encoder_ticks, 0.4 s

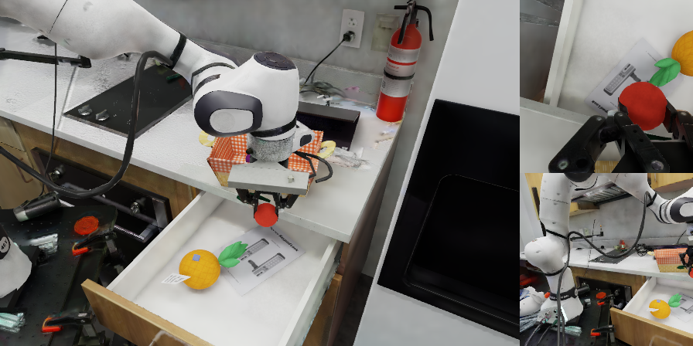R joints -5 20 8 -110 -4 130 -73, 610 26 253, -2 0 -100, -98 21 2, 41. Camera 555 -570 836, 5 78 -62, 100 -7 0
1988,2277,2141,791,2000,3523,1216,41

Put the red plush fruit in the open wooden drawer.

1967,2325,2126,756,1991,3618,1185,1
